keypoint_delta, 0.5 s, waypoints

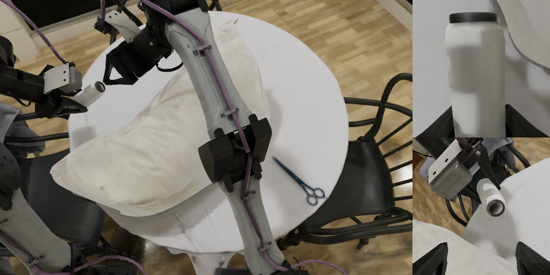R -182 485 390, -74 66 -8, 29 42 86, 57. L -295 588 389, 64 75 18, 21 5 -98, 37. Camera 771, 0 89 45, 100 0 0

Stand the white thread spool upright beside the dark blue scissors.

R486508506496491491495499498 L503481490512488508515490494
